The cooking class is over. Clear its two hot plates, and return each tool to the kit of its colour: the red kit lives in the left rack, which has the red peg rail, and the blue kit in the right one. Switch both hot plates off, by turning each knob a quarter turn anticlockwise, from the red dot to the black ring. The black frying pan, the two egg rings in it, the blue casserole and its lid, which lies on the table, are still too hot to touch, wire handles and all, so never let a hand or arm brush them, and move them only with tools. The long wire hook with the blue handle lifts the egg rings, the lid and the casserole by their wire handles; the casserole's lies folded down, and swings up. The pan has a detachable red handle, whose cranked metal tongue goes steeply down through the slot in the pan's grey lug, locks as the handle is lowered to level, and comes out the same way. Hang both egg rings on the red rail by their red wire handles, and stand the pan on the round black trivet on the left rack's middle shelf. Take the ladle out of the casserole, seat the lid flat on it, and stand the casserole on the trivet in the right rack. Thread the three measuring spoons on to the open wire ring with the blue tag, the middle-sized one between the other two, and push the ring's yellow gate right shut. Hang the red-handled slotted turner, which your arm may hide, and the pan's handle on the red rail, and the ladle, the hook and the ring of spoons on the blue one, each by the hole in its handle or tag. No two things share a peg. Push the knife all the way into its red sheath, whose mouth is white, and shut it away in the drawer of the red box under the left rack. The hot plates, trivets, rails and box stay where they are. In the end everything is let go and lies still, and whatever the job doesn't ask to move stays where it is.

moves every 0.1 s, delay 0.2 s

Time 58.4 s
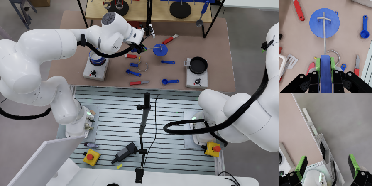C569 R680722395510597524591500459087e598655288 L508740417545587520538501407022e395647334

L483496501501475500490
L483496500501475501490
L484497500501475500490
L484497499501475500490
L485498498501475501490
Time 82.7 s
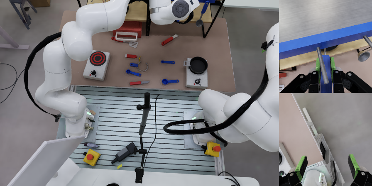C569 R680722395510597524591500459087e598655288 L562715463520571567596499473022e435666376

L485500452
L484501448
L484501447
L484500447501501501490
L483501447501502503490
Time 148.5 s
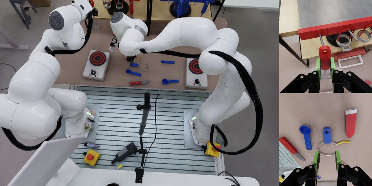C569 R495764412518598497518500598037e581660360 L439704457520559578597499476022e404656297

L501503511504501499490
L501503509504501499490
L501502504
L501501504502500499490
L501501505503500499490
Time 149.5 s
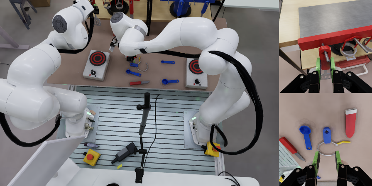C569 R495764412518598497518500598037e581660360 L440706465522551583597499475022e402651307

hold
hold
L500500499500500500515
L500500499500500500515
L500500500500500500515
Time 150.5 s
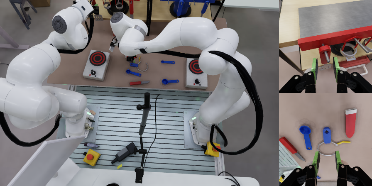C569 R495764412518598497518500598037e581660360 L440706465522551583597499475037e401651308

hold
hold
hold
R502515499 L498496486
R504529499 L497492472
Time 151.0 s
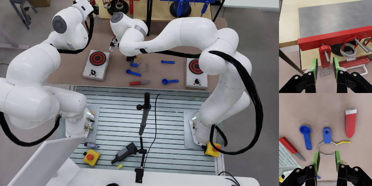C569 R495764412518598497518500598037e581660360 L440706465522551583597499475036e401652305

R503526500 L496493475
R501516502 L498498479
R500507501 L500502484
R501511500 L499500479
R501512501 L497499480
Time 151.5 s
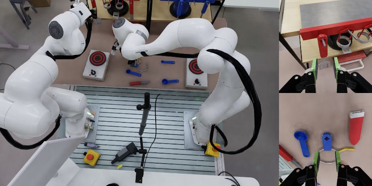C569 R497773412517598496518500598037e580661362 L439704454523551583597499474036e400657294

R500509501 L499500487
R500507501 L500501491
R500505501 L499500494
R500506501 L499500497
R500507501
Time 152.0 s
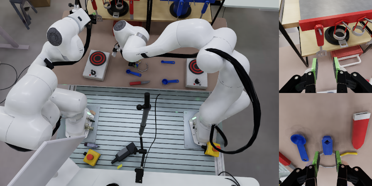C569 R497777412517598497518500598037e580662363 L438704447523551583597499474036e399663286

R500509501
R500509501
R500507501
R499503500
hold
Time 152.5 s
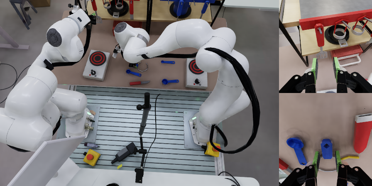C569 R498781411517598497518500598037e580662364 L438704447523551583597499475036e399663285

hold
hold
hold
hold
hold
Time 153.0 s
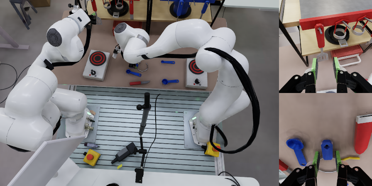C569 R498781412517598497518500598037e579662364 L438704447522551583597499475036e399663285

hold
hold
hold
hold
hold
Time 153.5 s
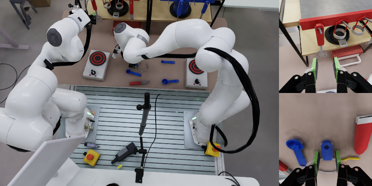C569 R498781412518598497518500598037e579663364 L438704447522551583597499475036e399663285

hold
hold
hold
hold
hold
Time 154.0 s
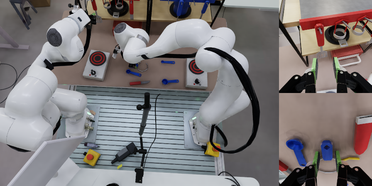C569 R498781412518598497518500598037e579663364 L438704447522551583597499475036e399663285

hold
hold
hold
hold
hold
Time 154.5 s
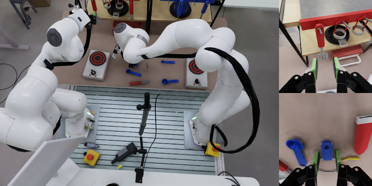C569 R498781412518598497518500598037e579663364 L438704447522551583597499475036e399663285

hold
hold
hold
hold
hold
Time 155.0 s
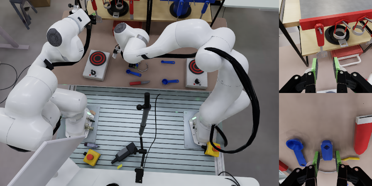C569 R498781412518598497518500598037e579663364 L438704447522551583597499475036e399663285

hold
hold
hold
hold
hold
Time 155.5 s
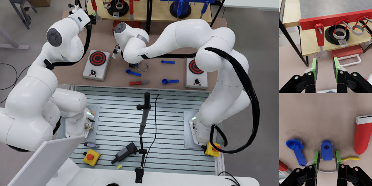C569 R498781412518598497518500598037e579663364 L438704447522551583597499475036e399663285

hold
hold
hold
R500500500500500500462 L500500500500500500495
R500500500500500500462 L500500500500500500495
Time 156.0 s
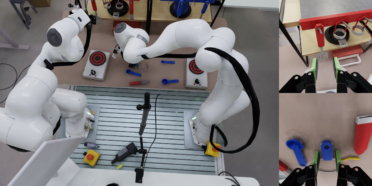C569 R498781412518598497518500598037e579663364 L438704447522551583597499475036e399663285

R500500500500500500466
R500500500500500500476
R500500500500500500479
R500500500500500500479
R500500500500500500479
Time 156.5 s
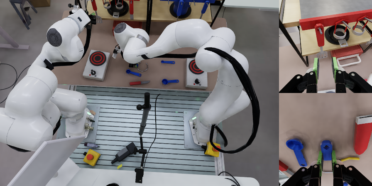C569 R498781412518598497518500598022e579663364 L438704447522551583597499475031e399663285

hold
hold
hold
hold
R501478500
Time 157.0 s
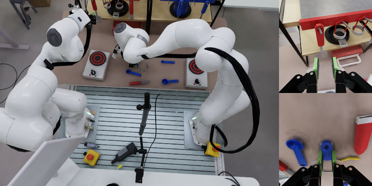C569 R498781412518598497518500598022e581661361 L438704447522551583597499475031e399663285

R502455501500499501490
R517446500501495506490 L519510490496508504500
R532456499503491510490 L538520481492515507500
R546474499504488514490 L548523475490519507500
R547476499505485516490 L543520477490518507500
R547475499505485517490 L543521478489518508500
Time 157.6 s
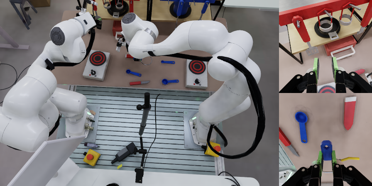C569 R508760413506600503506497600022e591652343 L451711440531560573591504458031e395662287

R548476499505486517490 L545521479490518508500
R546476499504486517490 L545522479490518507500
R545476500505485517490 L544522478490518507500
R545475500505485518490 L545521478490518508500
R545475499505485518490 L544520479490518508500
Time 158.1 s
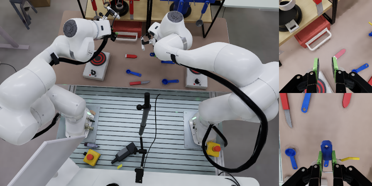C569 R533747413476596511481485597022e606648309 L473723427541577549571507430031e389658297

R545474499505485517490 L545521479490516508500
R544473499504485517490 L544521479490515508500
R545473499504485517490 L545521478492514509500
R545474500505484517490 L545520478492513510500
R544474499505484517490 L544520478493510511500
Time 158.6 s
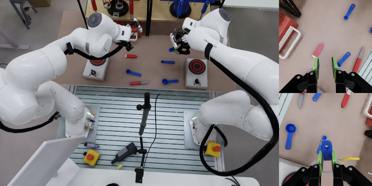C569 R557733412446584509463467587022e623653294 L496735415537590523546503411031e396650314

R543473499504485517490e531510500 L544520479494509511500
R545472501505485517490e529507506 L544520479495508511500
R545472501505485517490 L544521479495507512500
R545473500505485517490 L545520480496506512500
R546474501505484516490 L545520480496505512500
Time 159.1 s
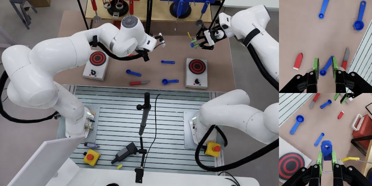C569 R581720411423564499454445570022e637658293 L518747403520598509530502405031e412648332

R526485502502490509490e528507518 L544520479496506512500
R507495503500497503490e526511508 L544520479496506513500
R493501501 L545520479496506513500
L545519479496506513500
R502499499 L545518480496505512500
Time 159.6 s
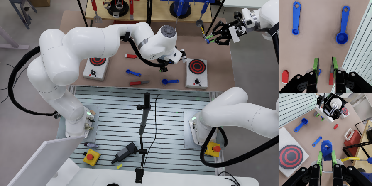C569 R592713411416553490453436561021e647660298 L540759390498600501519502402031e434655352

Re517511499 L545518479496505512500
Re517511500 L527510488498504508500
L509500497499501503500
L495492502
L496494498
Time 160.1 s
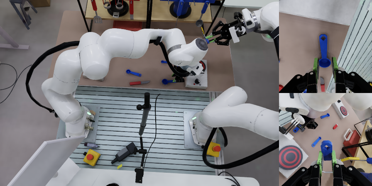C569 R593713411415552491453435561021e651663297 L557768382482598498512500401031e455671362

L500501495
L501500497
L500498499
L500498499
hold
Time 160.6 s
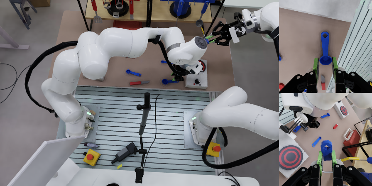C569 R593713411415552491453435560021e650663297 L556767383483598498512500401031e454670362

hold
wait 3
L498512499
L496521499
L497522500
L498516501
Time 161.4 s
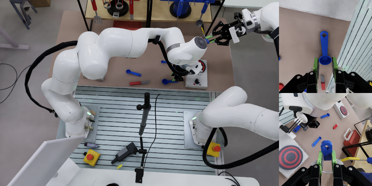C569 R593713411415552491453436561021e651663297 L555769382482598497512499401031e454670362

L498511501
L498513500
L499512501
L500508502
L500507502
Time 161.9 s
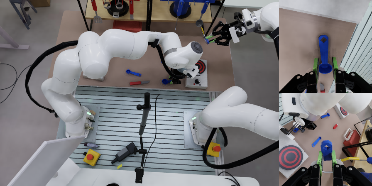C569 R593713411415552491453436561021e651663297 L553777382482598497512499401031e454670363

L499508501
L499509501
L500509501
L500505501
L500502501
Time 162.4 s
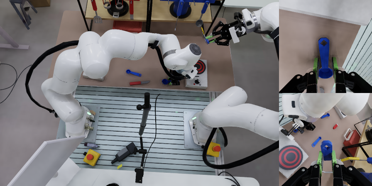C569 R593713411415552491453436561021e651663297 L553780382482598497512499401031e455671364

hold
hold
hold
hold
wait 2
L501501500501500500469
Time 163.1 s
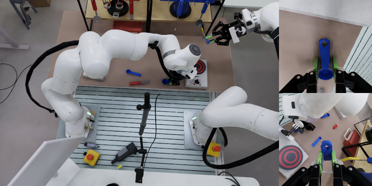C569 R593713411415552491453436561021e651663297 L553781382482598497512499401031e455671364

L501501500501500500469
L500500500500500500471
L500500500500500500481
L500500500500500500484
L500500499500500500484
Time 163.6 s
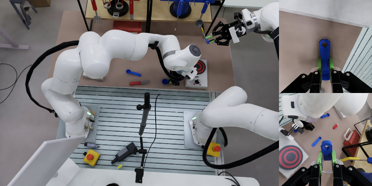C569 R593713411415552491453436561021e651663297 L553781382483598498512500401017e454670363

L500500500500500500484
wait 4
L495479502500501499490
L489458505500501497490
L483449518500502491490
L482458528500504486490
L485470534500505483490
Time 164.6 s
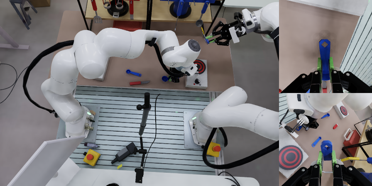C569 R593713411415552491453436561021e651663297 L550766386488599499510500401017e448665360

L487468532501505483490
L494463531501505483490
L498464533500505484490
L510468534500504485490
L518469533500504487490
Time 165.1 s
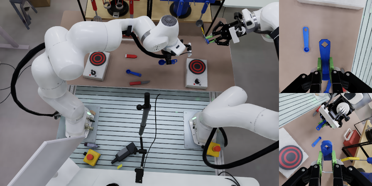C569 R593713411415552491453436561021e651663297 L546748405520598499501499400016e432654355

L526469530500504489490
L528469532499503490490
L529471532500503490490
L529470531500503490490
L527477522500502493490
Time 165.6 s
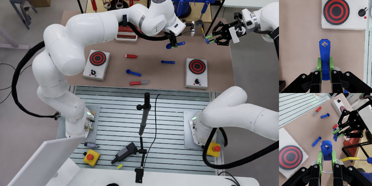C569 R593713411415552491453436561021e651663297 L559732422540592498495499400016e432656361

L523486513499502496490
L519492507500502498490
L514493506
L511496504
L511499501
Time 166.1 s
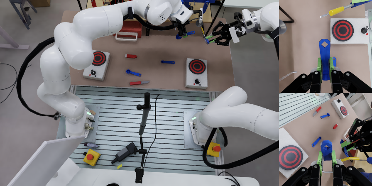C569 R593713411415552491453436561021e651663297 L569724429548588496493500400016e437662368

L511500500
L508500500
L507499501
L507499500
L508499500
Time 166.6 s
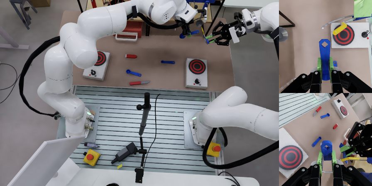C569 R593713411415552491453436561021e651663297 L574724430548588496492500400016e441665371

L506500500500500500490
L502500501
hold
hold
hold
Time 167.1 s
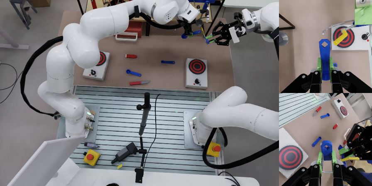C569 R593713411415552491453436561021e651663297 L577724430548588496492500400016e443667372

hold
L506499500499499499490
L512500500
L514503501
L512507501500500499490
L507507501500500498490
L505508501500500497490
L505510499500500495490
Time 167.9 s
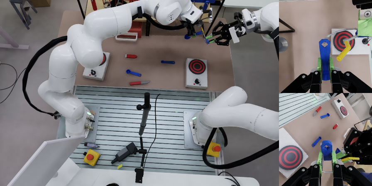C569 R593713411415552491453436561021e651663297 L582726430550587496493499400016e445669373

L506511499500500493490
L507512499499500490490
L507512498499500488490
L503508499500500492490
L503506498500500492490
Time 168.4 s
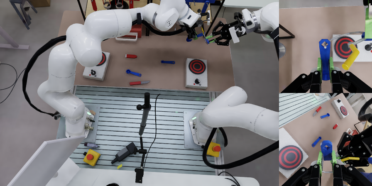C569 R593713411415552491453436561021e651663297 L585731430560580495493499400016e444669374

L505502497500500491490
L504507498499500490490
L503506498499500494490
L504502498500501494490
L504502498500500492490
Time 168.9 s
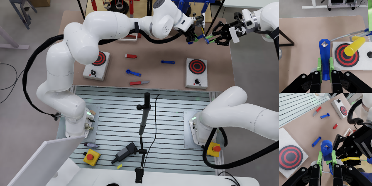C569 R593713411415552491453435561021e651663297 L588734429571570494493499400016e441669377

L505506497499500490490
L504507497500500491490
L503502499500500495490
L500499499
L500498499
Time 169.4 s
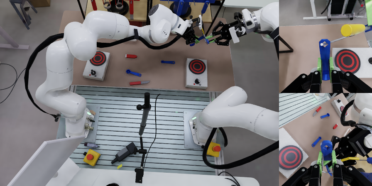C569 R593713411415552491453435561021e651663297 L590736428579561494493499400016e439671381

hold
hold
hold
L500500500500500500515
L500500500500500500515
